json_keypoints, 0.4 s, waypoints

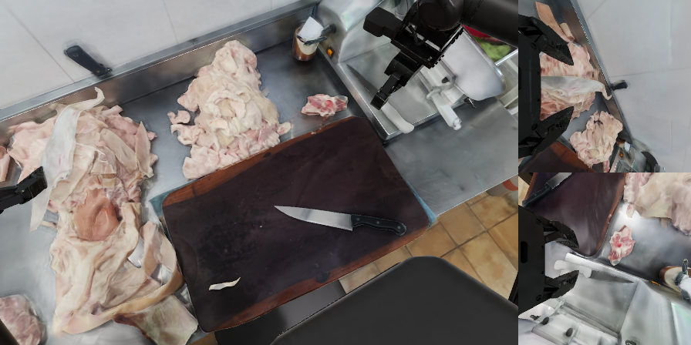R 452 -445 117, 0 1 -100, 35 -94 -1, 59. L 601 378 216, 68 -42 -60, -54 -84 -2, 95. Camera 173 46 807, 32 -15 -94, -42 -91 0
{"right": {"points": [452.2, -446.3, 237.1, 438.6, -408.5, 117.4, 466.2, -482.1, 116.8]}, "left": {"points": [519.4, 428.7, 287.5, 570.6, 329.7, 215.1, 632.1, 426.4, 217.1]}}

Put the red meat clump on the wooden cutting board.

{"right": {"points": [458.8, -436.8, 247.8, 442.7, -399.7, 128.1, 475.0, -471.8, 127.5]}, "left": {"points": [519.4, 428.8, 288.3, 570.7, 329.9, 215.8, 632.1, 426.6, 217.7]}}
